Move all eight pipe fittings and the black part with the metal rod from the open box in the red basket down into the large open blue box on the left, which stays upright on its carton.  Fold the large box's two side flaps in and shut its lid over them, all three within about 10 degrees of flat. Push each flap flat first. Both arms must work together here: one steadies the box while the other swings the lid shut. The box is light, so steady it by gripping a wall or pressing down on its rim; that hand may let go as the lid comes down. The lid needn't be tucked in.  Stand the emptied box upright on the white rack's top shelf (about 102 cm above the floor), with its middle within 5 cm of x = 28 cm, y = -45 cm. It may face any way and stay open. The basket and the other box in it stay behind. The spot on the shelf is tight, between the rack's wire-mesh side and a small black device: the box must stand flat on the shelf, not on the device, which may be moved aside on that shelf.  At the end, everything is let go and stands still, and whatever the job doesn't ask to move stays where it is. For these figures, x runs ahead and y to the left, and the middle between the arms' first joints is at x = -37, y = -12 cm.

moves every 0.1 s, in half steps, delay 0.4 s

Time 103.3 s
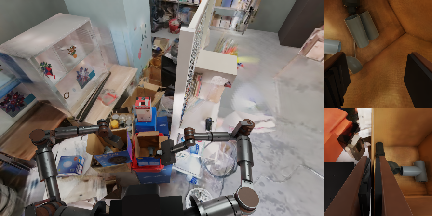C552 R489758351429571500497497600003e617708365 L421766373513599490587484453063e344676347

L472410533511500511500
L475436527508500508500
L481458523506500506500
L491480512
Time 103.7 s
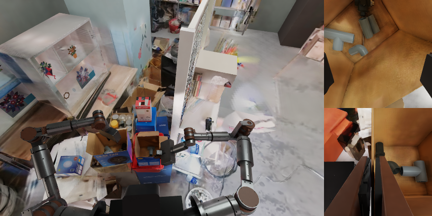C552 R489758351429571500497497600003e617708365 L419743376505600496587493452072e346664343

L500496502
hold
hold
L526500497500494500500
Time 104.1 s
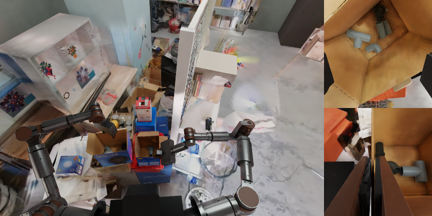C552 R489758351429571500497497600003e617708365 L414733381501600500588499452072e348658341

L554500493500488500500
L587500489500482500500
L611500486500476500500
L619500482502474502500
L623500482502472502500
